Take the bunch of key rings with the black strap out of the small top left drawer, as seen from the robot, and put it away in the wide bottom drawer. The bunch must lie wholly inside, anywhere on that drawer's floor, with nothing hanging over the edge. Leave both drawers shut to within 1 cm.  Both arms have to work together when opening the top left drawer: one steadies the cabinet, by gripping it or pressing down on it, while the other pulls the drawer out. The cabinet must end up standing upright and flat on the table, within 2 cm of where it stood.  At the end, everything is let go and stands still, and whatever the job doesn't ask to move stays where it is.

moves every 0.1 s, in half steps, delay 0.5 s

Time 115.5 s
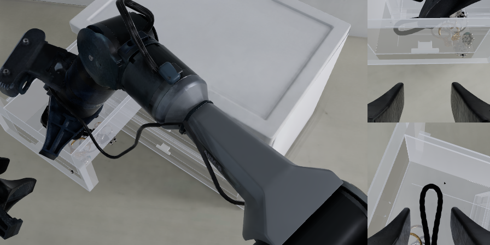C558 R456635334454587517530497595037 L446635313542570557581499441043

R504520499496504497500
R504520499496502497500
R504520499496502497500
R504520499
R504518499
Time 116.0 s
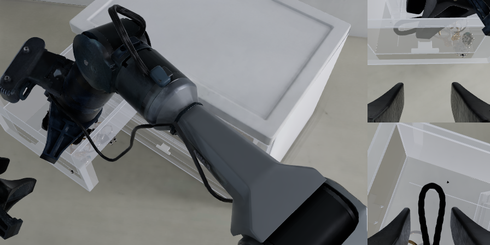C558 R456638334456588516530498595037 L446635313542570557581499441043

R504512499
R502512500
R502512500
R502510498
R502510498
R502510498
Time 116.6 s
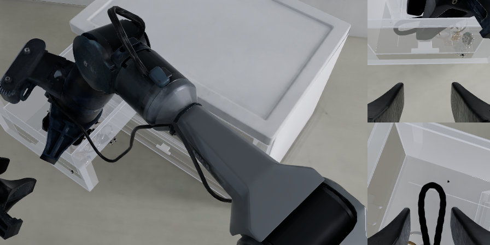C558 R456639334456589516530498595037 L446635313542570557581499441043

R502508500
R502508500
R502508500
R502508498
R502506498
R502506498500500498464
R502506498500500498464
R502506500500500498477
R502506500500500498477
R502506502500500498477
R502506502
R502506502
R502492502502500500490
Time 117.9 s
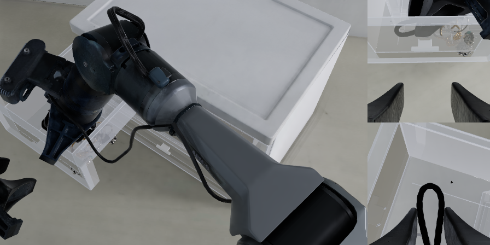C558 R456639334456589515530499595024 L446635313542570557581499441043

R502480502504500501490
R504440501509500509490
R504402501516500514490
R515366492521500519490
R522332485526500525490
R557344462519500522490
R591374439508500515490
R617404424501500508490
R625418423499500504490
R604428434501500506490
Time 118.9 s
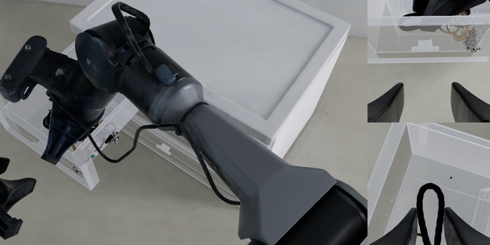C558 R458631332454587518531496595024 L446635313542570557581499441043

R581434445501500508490
R544442468505498509490
R518448485507498509490
R504452497510498511490
R500454500510500511490
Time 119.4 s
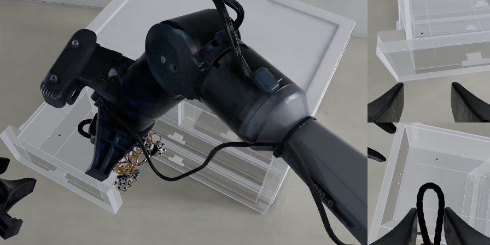C558 R480619317454588515531500595024 L446635313542570557581499441043

R500454500510500511490
R498452502510500511490
R498458502509500509490
R497470504507500507490
R499482504
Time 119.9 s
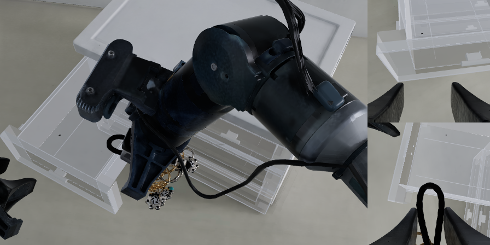C558 R485617313455588513530502595024 L446635313542570557581499441043

R499492504
R498496502
hold
hold
hold
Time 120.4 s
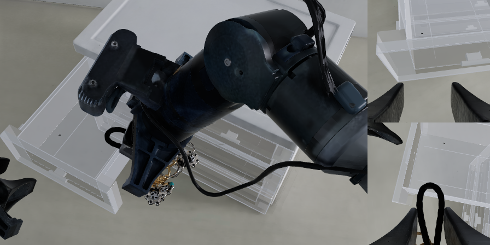C558 R485612313451586516530500595024 L446635313542570557581499441043

hold
L508504515
L514508528
L527504553502496500500
L538500574504494499500
L549490596506492497500
L555486612508490499500
L558484619508490499500
L561484621508490499500
L560484617510492499500
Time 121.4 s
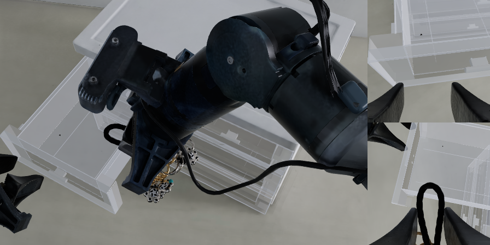C558 R485611313450585517530499595024 L450638318542572556581498442043

L562484617510492497500
L551484598510494497500
L543484583508496497500
L532484560508498497500
L526484545508498497500
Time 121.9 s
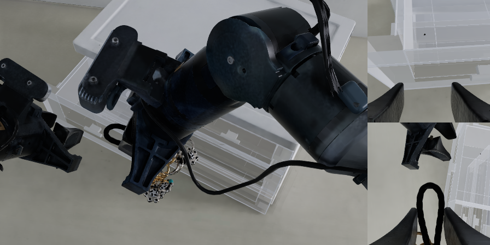C558 R485611313450585517530499595024 L461639338537574557585498447044

L518486528508500499500
L515486520506500499500
L512486515506502499500
L510486513506502497500
L510486511506502497500
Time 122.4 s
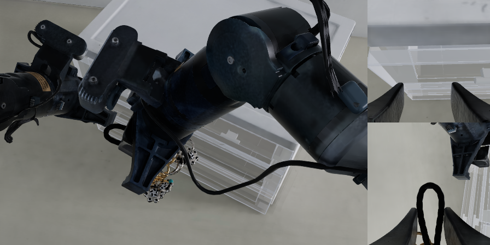C558 R485611313450585517530499595024 L468640352535573559587498450044

L510488511506502497500
L499494494
L489498475
L513528448505504493500
L540558424505508489500
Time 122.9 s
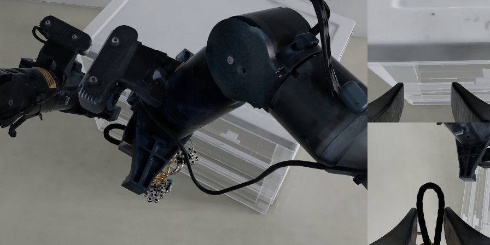C558 R485611313450585517530499595024 L468639353535573559587499450044

L571582416502508486500
L584588418500502482500
L587594424498494484500
L583596426498490484500
L566582439500488488500
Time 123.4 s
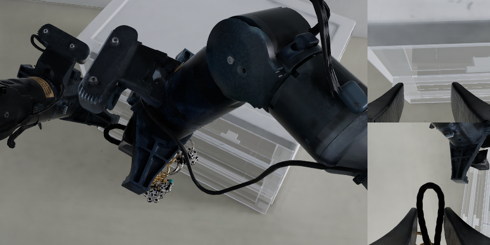C558 R485611313450585517530499595024 L471643347539570560585499447044

L552568449501486490500
L524540471499488494500
L502520488499490496500
L492508497500494498500
L490506499
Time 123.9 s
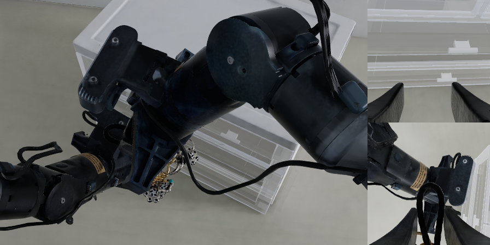C558 R485611313450585517530499595024 L491661331547565560583489446044

L490508497
L489508495
L489508495
L492506497
L496504499
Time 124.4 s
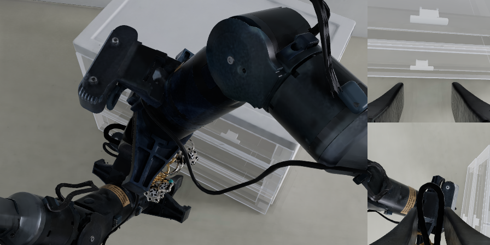C558 R485611313450585517530499595024 L495664328547562563585487450044

hold
hold
hold
L505510507
L508518515
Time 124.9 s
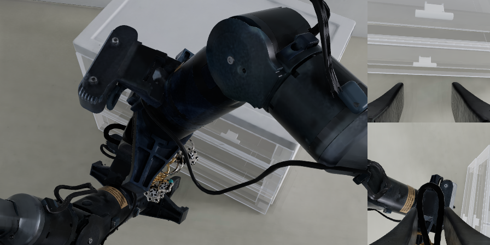C558 R485611313450585517530499595024 L494665327546563563586487450044

L518526528
L528524541
L530514544
L530504540
L524494531
L520492526
L514494516
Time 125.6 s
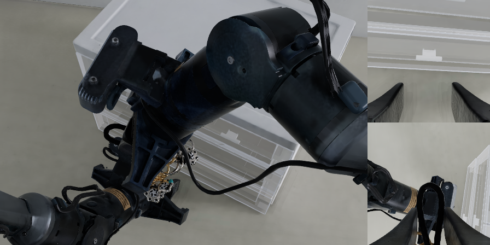C558 R485611313450585517530499595024 L495671330544565562587487452044

L511496509
L508496503
L508496503
L508496503
L508496503
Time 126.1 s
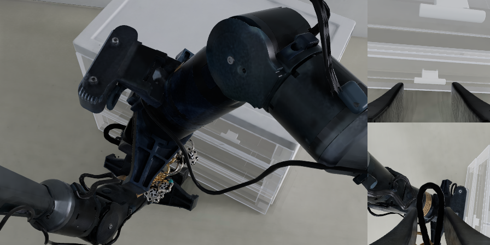C558 R485611313450585517530499595024 L498672335545563563587487452044

L506496503
L504498501
hold
hold
hold
L500498502500500500475
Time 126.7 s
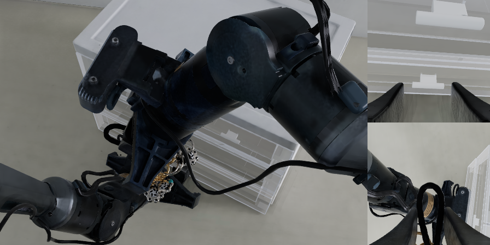C558 R485611313450585517530499595024 L498672336545563563586486451044

L500498502500500500475
L500498502500500500487
L500498502500500500491
L500498502500500500491
L500498500500500500491
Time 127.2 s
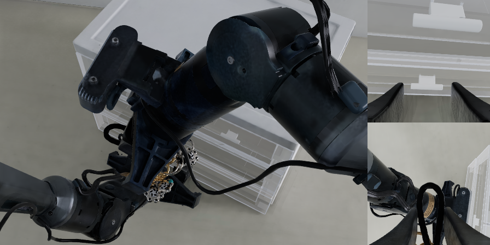C558 R485611313450585517530499595024 L499672336546564562586486451033

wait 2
L497498504500502500490
L493498509500504500490
L484498518500506500490
L479496523502508500490
L473496526502510500490
L469496526502508500490
L471496522502506498490
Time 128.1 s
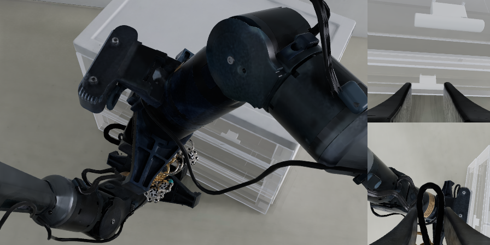C558 R485611313450585517530499595024 L498672336546564562586486451029

L472496518502504498490
L479496511
L485496506
L488496504
L490496503
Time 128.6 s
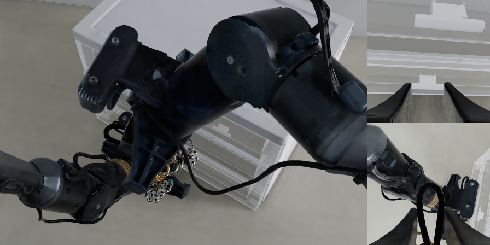C558 R485611313450585517530499595024 L495672340550565558582486444029

L490496503
L490496503
L492496503
L494496503
L496496503
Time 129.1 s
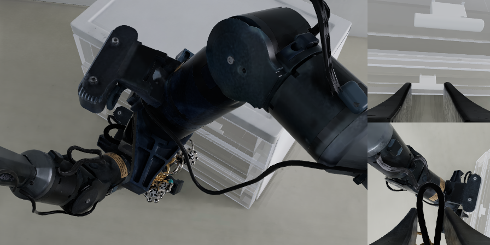C558 R485611313450585517530499595024 L494672341551565557581486443029

L496498503
L498498502
L499496504
L495496493500500500490
L490496483498502500490
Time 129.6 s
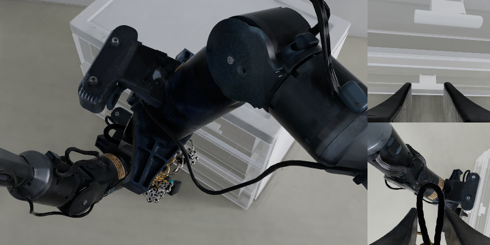C558 R485611313450585517530499595024 L493672341551564557581486442029

L474496457496502503490
L463496436494504503490
L453496420494504503490
L452496412494502501490
R502524500500500498490 L451494408494502501490
R504550499 L451494408494502501490
R510590497497500494490 L452494410494502501490
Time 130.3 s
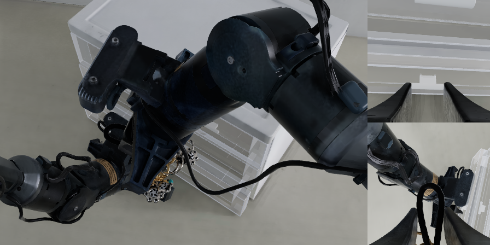C558 R485611313450585517530499595024 L488672335550566555581487442029

R511620494497500492490 L454496409494504501490
R513632494497500492490 L461496422494504501490
R513634494499498492490 L469498436
R510634497499498492490 L487498461
R508640497497498492490 L499498480
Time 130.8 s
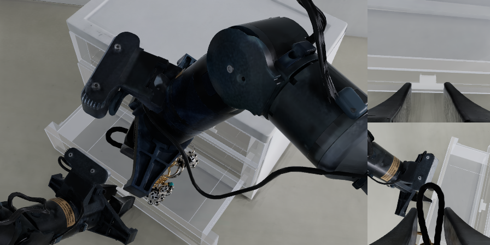C558 R486617313451586517531499595024 L474671317548570552581487442029

R504636499495500495490 L509498491
R500628500 L511498492
R496618503 L511498494
R496614503 L511498494
R498600500 L509498495
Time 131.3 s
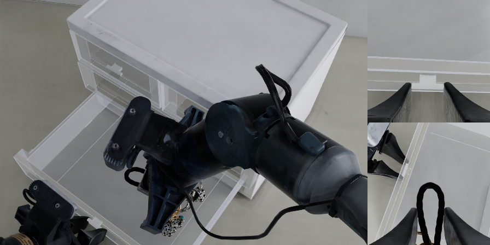C558 R489642312455588517531498595024 L466671306548572550581487442029

R500588498 L510498497
R501566496 L508498497
R503552494 L508498499
R505536491 L508498499
R507526489 L506498499
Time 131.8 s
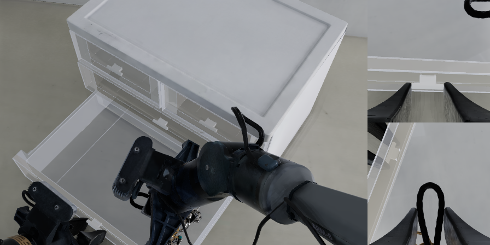C558 R488664313456588516531498595024 L467671306548572550581487442029

R508522487496498497490 L506498499
R508522487495498495490 L506498499
R508520487495498495490 L504498501
R508520487496498497490 L504498501
R507518489
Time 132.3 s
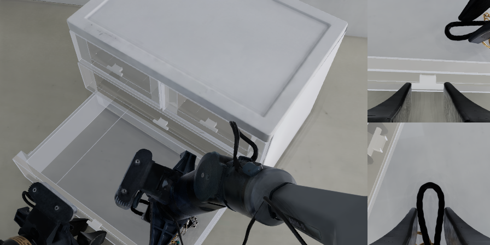C558 R487671315455588517532497595024 L467671306548572550581487443029

R505512491
R501508496
R501506496
R502506498
R502506498
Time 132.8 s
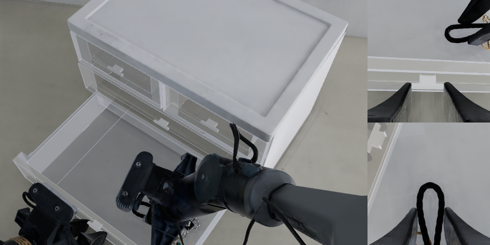C558 R488673314456588516531498595024 L467671305548572550581486443029

R502504498
R501504496
R502504498
R502504498
R502502498
hold
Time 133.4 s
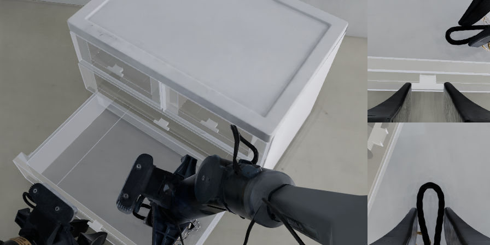C558 R488673313456588516531498595024 L467671305548572550581486443029

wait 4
R500502498498500498514
R500502498498500498513
R500500500500500500510
R498494502
R498494502
R498494502
R498486500
R498478500
R502440498
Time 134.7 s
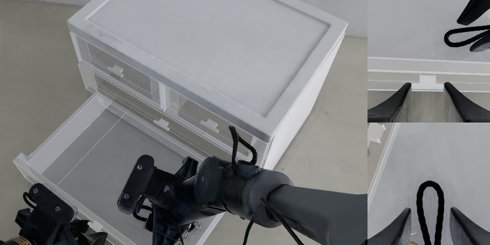C558 R488674313457589516531499595035 L467671305548573549581486443029

R504402497
R513372494
R521360493
R553384477 L513496518
R584412463 L525496535
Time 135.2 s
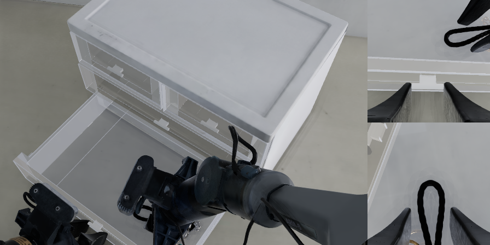C558 R489673312458589515530499595035 L467671305548573549581486443029

R604438450 L545496565
R611452443 L556498583
R594458451 L563498592
R576462462 L563500594
R540472481 L563500594
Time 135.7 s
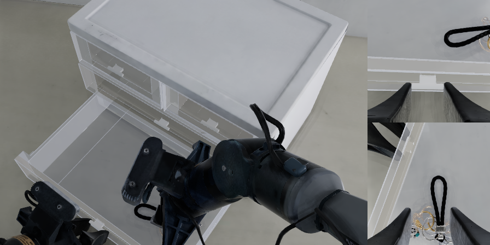C558 R496651307457589514530500595035 L469670308548572550581486443029

R517480494 L565502594
R502484502 L558502583
R501486504 L548504572
R499486504 L533506548
R499486504 L522506531
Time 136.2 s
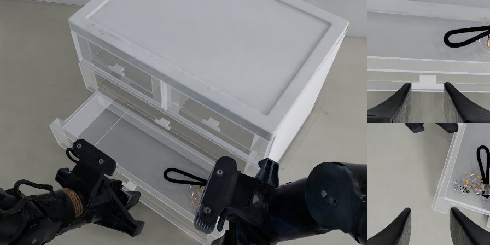C558 R515645297458589514530499595035 L482671326548572550581486443029

R499488504 L510504515
R499492504 L503502504
R499496504
R498496502
R498496502
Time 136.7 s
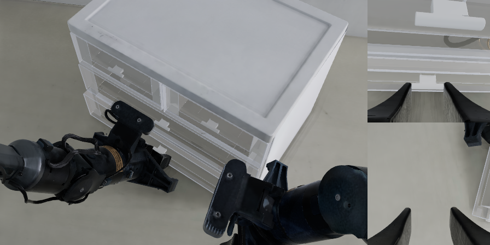C558 R515644296457589515530499595035 L492672341549572550581486443029

hold
hold
hold
L498502498498500502516
L498502498498500502516
L496504499498500502511
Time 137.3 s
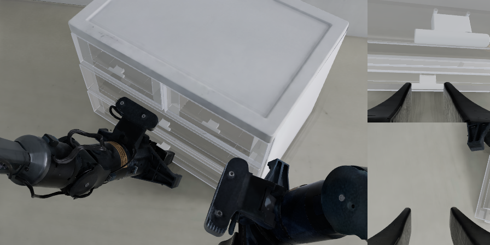C558 R515643296456589515531498595035 L493672342548572549580485442029

L490508497
L492508497
L492508497
L492508497
L487508490
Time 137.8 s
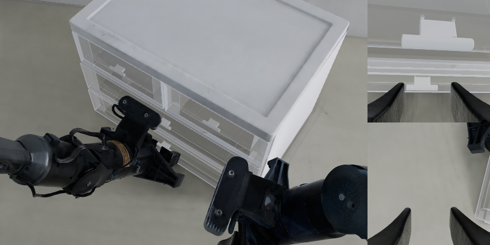C558 R515643297456588516531498595035 L494671342549572549580486442043

L479508481
L462494461500498500500
L444486441504498499500
L439484438504496499500
L444484443502496500500
L462496461
L476512471
L485522480495500505500
L487526480495500507500
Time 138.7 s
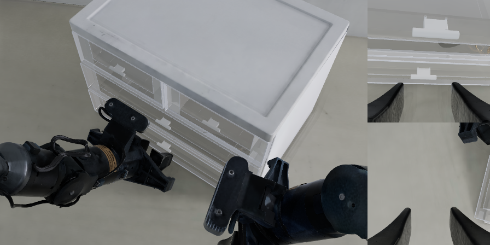C558 R515643297456588516531498595035 L488665337551567554580486442043

L487526482493500507500
L487528480493502507500
L488524483493502505500
L492518487495500505500
L495512493
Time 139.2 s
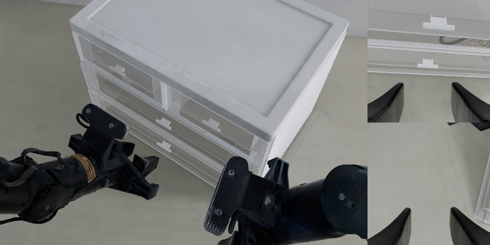C558 R515643297456588516531498595035 L485661334552564556580485442043

L497510496
L498508498
L498506498
L498504498
hold
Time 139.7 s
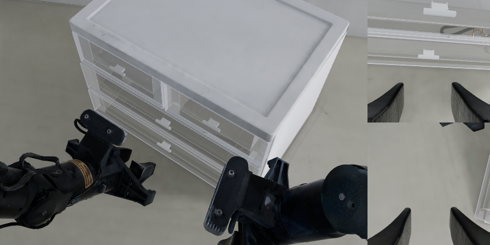C558 R515643297456588516531498595035 L484663332551566555581486442043

hold
hold
hold
hold
hold
